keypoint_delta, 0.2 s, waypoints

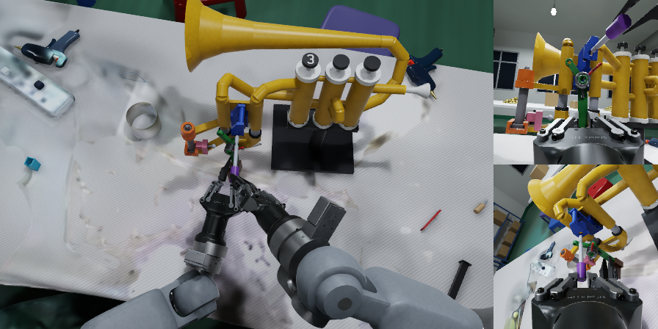R -18 747 315, -45 49 74, 71 70 -4, 15. L -30 860 404, 26 -22 94, 95 -8 -29, 16. Camera 1046, 0 91 42, 100 0 0

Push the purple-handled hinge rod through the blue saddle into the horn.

R500500501512511499490489500 L523504505456494511484492497
